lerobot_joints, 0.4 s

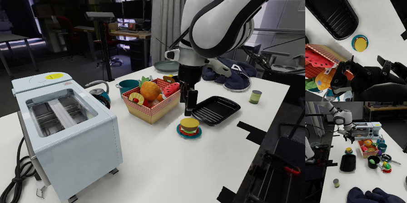R joints -8 3 10 -140 2 144 -44, 486 20 119, 1 3 -100, -69 73 2, 88. Camera 246 448 435, 59 -63 -51, -74 -68 -1
{"j1.pos": -8.3, "j2.pos": 2.7, "j3.pos": 9.8, "j4.pos": -140.2, "j5.pos": 2.4, "j6.pos": 144.1, "j7.pos": -44.3, "grip.pos": 100}

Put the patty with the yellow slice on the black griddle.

{"j1.pos": -9.7, "j2.pos": 3.8, "j3.pos": 8.3, "j4.pos": -142.4, "j5.pos": -0.7, "j6.pos": 146.7, "j7.pos": -47.2, "grip.pos": 100}
